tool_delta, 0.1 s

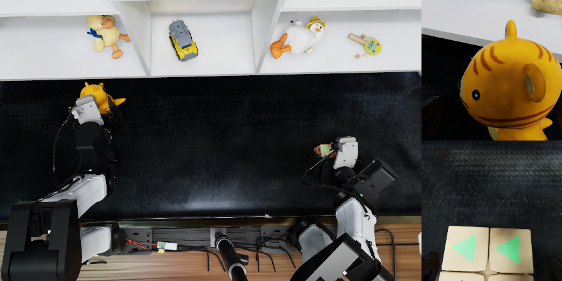R 348 847 177, -3 69 72, 100 -2 6, 77. L -311 785 300, -32 32 89, 94 1 33, 88. Camera 880, 1 97 25, 100 -1 0

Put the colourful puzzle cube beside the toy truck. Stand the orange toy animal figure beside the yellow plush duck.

R492499508499495506501 L515507529497503500501
